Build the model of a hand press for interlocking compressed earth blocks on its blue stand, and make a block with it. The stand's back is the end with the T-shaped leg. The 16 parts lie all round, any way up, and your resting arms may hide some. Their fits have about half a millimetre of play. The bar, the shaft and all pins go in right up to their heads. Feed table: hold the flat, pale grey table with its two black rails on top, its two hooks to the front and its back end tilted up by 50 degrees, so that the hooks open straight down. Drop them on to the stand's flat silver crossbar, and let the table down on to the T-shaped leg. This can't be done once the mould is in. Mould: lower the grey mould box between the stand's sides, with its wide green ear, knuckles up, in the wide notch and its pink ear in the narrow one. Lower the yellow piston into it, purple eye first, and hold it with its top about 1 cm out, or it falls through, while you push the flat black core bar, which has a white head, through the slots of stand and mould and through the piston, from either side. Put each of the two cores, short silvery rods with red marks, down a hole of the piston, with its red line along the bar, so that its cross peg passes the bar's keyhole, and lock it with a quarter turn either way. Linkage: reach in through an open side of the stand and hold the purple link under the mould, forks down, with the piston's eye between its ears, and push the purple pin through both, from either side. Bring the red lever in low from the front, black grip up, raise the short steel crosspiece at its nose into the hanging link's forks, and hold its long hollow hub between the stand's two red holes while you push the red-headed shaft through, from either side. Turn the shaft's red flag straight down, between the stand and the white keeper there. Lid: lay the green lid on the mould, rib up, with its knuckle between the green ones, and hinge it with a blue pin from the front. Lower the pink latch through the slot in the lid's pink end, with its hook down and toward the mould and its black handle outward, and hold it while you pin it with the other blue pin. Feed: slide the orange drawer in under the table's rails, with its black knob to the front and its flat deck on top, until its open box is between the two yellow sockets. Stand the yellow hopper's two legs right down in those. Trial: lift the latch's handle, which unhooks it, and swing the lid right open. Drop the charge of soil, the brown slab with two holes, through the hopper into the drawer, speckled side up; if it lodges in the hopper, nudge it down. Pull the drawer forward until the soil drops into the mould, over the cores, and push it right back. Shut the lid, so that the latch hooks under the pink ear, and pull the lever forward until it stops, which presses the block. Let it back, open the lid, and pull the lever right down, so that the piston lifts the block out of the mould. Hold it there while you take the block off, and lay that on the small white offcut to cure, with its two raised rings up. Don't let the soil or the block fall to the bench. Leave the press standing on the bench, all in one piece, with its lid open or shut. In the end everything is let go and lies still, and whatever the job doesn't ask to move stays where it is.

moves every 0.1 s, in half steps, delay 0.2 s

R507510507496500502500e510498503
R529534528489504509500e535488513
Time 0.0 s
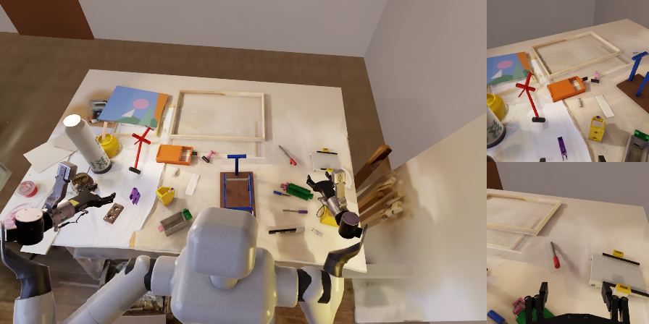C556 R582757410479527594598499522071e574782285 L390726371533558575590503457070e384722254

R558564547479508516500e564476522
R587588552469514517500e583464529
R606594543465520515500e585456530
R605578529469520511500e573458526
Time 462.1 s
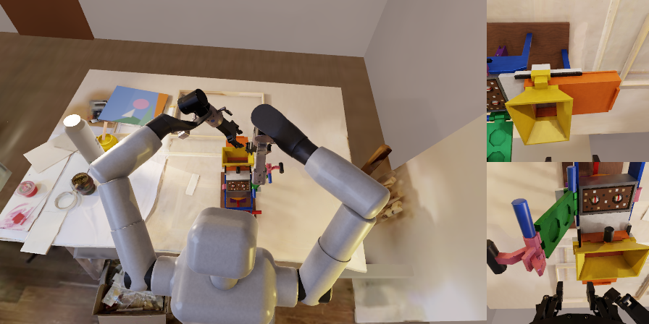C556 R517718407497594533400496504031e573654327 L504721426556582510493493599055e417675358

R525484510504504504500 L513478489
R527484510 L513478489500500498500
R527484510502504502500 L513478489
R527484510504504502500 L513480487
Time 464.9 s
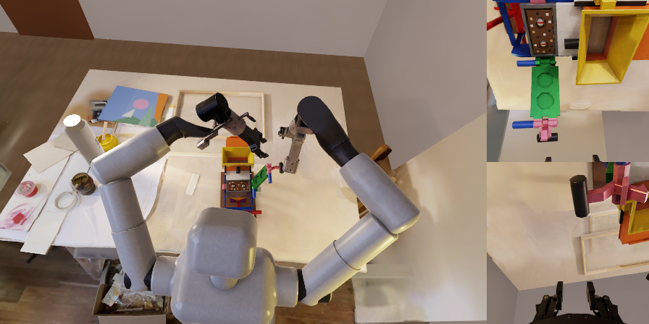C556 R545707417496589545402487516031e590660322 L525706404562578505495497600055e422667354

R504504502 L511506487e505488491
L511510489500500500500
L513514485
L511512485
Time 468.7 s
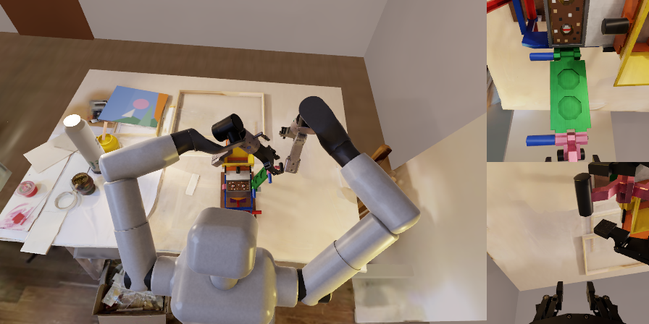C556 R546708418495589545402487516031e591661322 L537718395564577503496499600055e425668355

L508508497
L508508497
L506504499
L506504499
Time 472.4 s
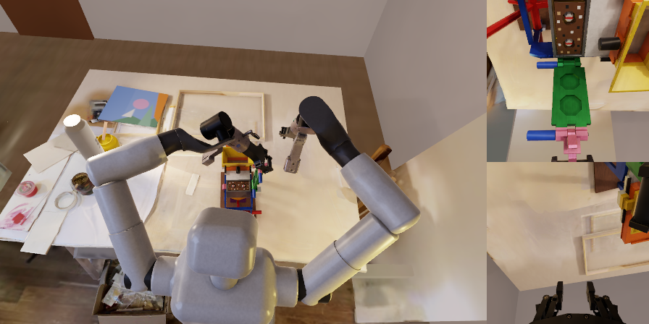C556 R546708418495589545402487516031e591661322 L529714394564576503497499600039e418667352

L474498502
L470498501
L466498503
L466498503
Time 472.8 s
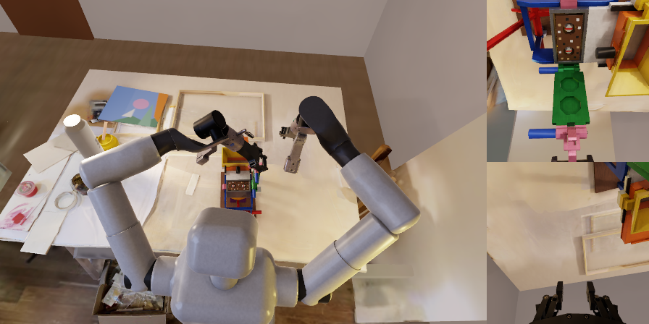C556 R546708418495589545402487516031e591661322 L524713393564577503497499600039e414667350

L466498501
L476498502
L476500502
L472504501
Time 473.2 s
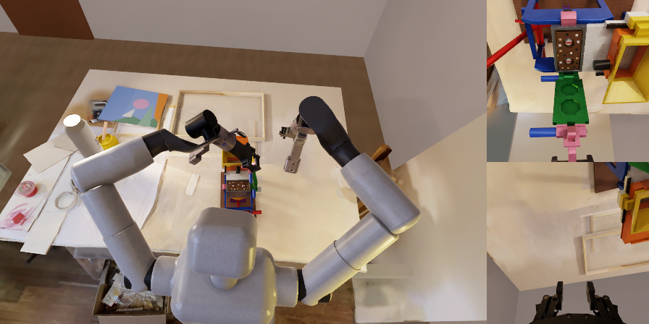C556 R546708418495589545402487516031e591661322 L518713393564577503496499600039e410668348

L468504503
L468504501
L466502501
L476500502
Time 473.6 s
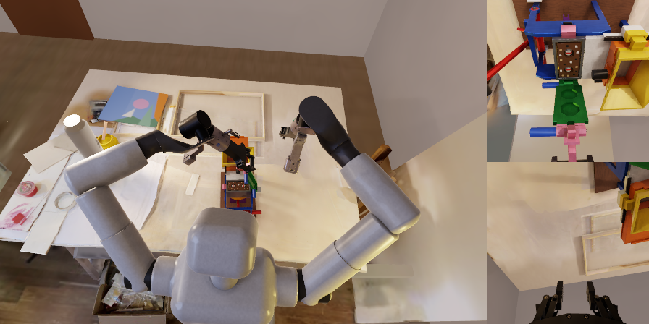C556 R546708418495589545402487516031e591661322 L513713393564577503496499600039e406668347

L478504502
L474508500
L468508501
L468508501
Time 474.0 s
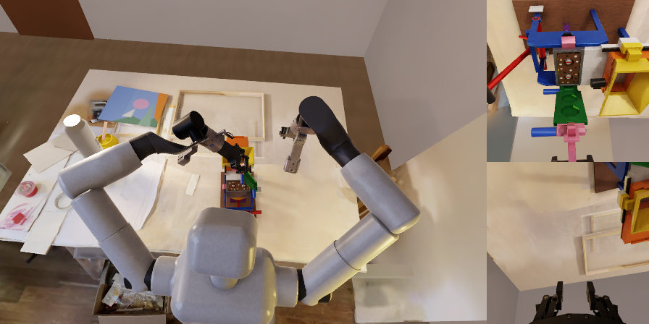C556 R546708418495589545402487516031e591661322 L509714393564577503496499600039e402670345

L470508501
L478506502
L480508502
L476512500
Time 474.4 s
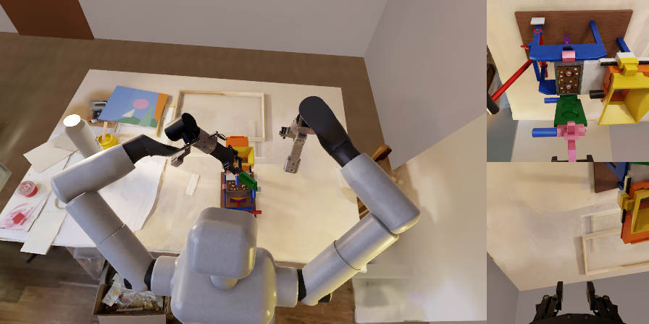C556 R546708418495589545402487516031e591661322 L503716393564577503496499600039e398671343

L472514501
L470514501
L470514501
L480508502
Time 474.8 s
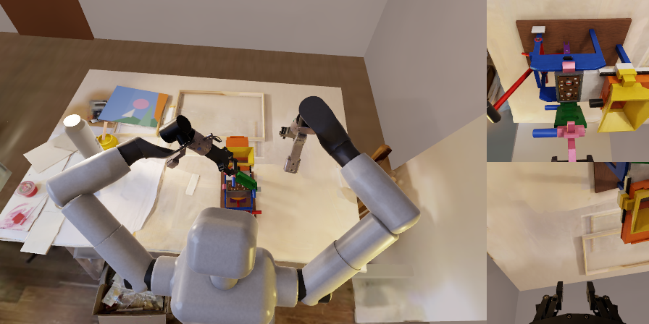C556 R546708418495589545402487516031e591661322 L500718393564577503496499600039e395673342

L482510502
L480514502
L474520500
L474520500
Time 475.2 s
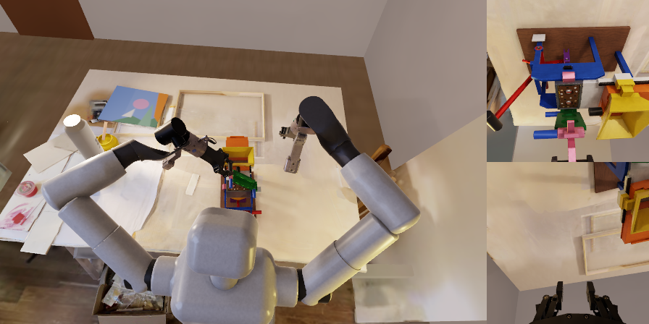C556 R546708418495589545402487516031e591661322 L495721393564577503496499600039e392675340

L474520500
L484514501
L486516501
L482522500
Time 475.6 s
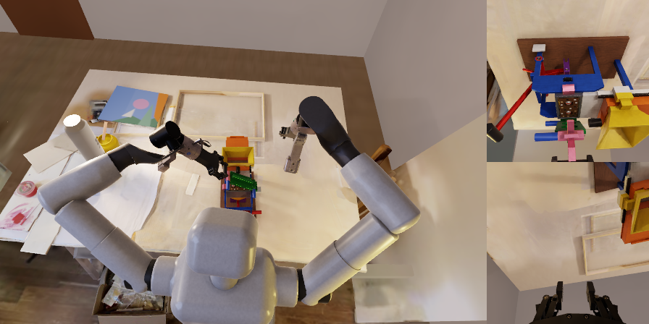C556 R546708418495589545402487516031e591661322 L491724393564577503496499600039e388677339

L478526500
L480526502
L480524502
L486518501
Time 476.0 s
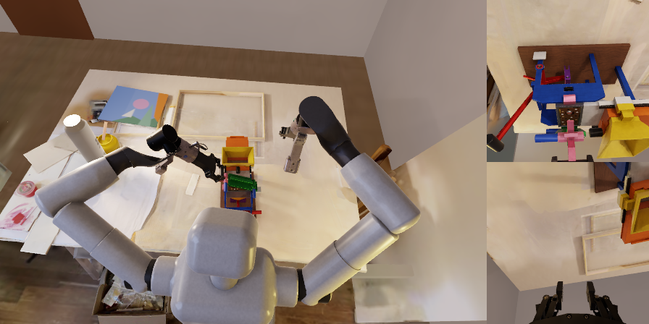C556 R546708418495589545402487516031e591661322 L488728392564577503496499600039e386680338

L488518501
L486524501
L484528501
L486528501
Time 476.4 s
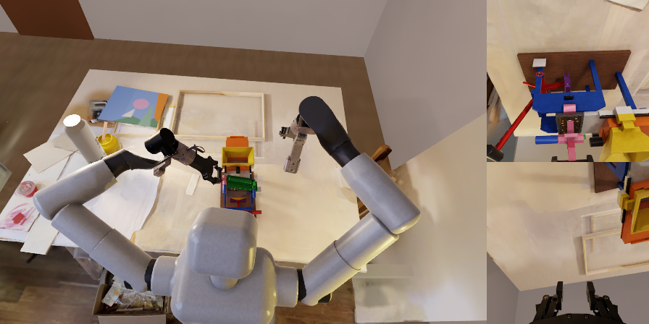C556 R546708418495589545402487516031e591661322 L485732392564577503496499600039e384682337

L490518501
L492518501
L492518501
L490522501
